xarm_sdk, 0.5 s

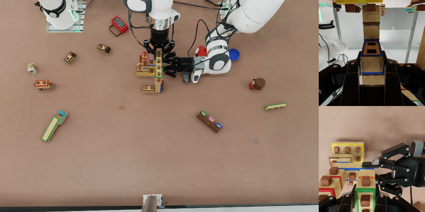R 351 35 180, 24 -2 -97, 2 100 -1, 32. L 351 33 112, -1 -100 2, 100 -1 1, 32. Camera 885 16 1050, -32 2 -95, 1 100 2
right.set_servo_cartesian([350.6, 34.6, 180.5, -179.3, 13.7, 179.0])
right.set_gripper_position(311)
left.set_servo_cartesian([350.6, 32.8, 112.1, 21.7, 88.6, -68.8])
left.set_gripper_position(310)

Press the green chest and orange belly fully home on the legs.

right.set_servo_cartesian([351.1, 34.0, 179.0, -179.2, 14.1, 179.1])
right.set_gripper_position(50)
left.set_servo_cartesian([353.1, 34.9, 97.3, 106.0, 89.6, 15.5])
left.set_gripper_position(44)
